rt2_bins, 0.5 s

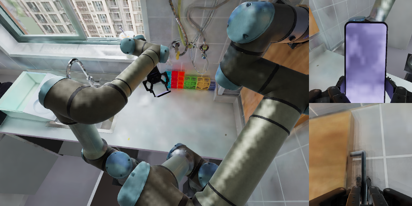R 335 -425 699, 42 -87 -27, 1 -29 96, 10. L 382 52 269, -67 -45 -58, -51 86 -8, 72. Camera -118 -33 983, 52 13 -85, 14 -99 -7

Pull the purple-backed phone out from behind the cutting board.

0 128 128 128 128 128 128 255 121 173 156 107 186 149 162
